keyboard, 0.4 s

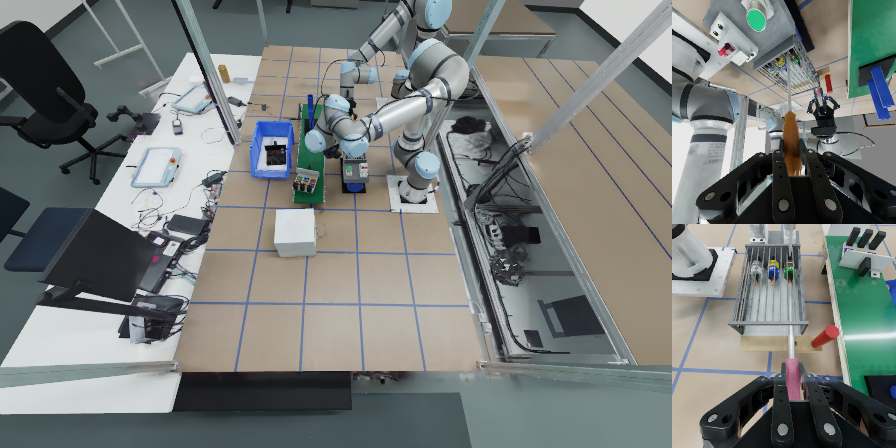R 94 908 1129, 2 89 -45, -100 -1 -5, 21. L 100 702 884, 48 42 77, -85 -1 53, 25. Camera 1032, 4 87 49, 100 -5 0

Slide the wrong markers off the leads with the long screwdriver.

R> s4 x20 L> a1 x25
